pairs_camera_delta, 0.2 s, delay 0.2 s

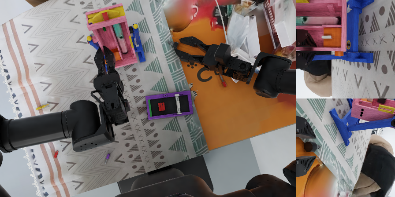R 128 -211 782, -78 -42 47, 48 -88 0, 39. L -152 -162 666, -23 -85 47, -97 26 0, 7. Camera 808, 1 1 -100

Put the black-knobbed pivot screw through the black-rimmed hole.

R: position x=-12 y=-6 z=+7 rotation rx=+0.1 ry=+0.0 rz=-0.2 grip=-4 | L: position x=+0 y=+0 z=+0 rotation rx=+0.1 ry=+0.0 rz=-0.1 grip=-7
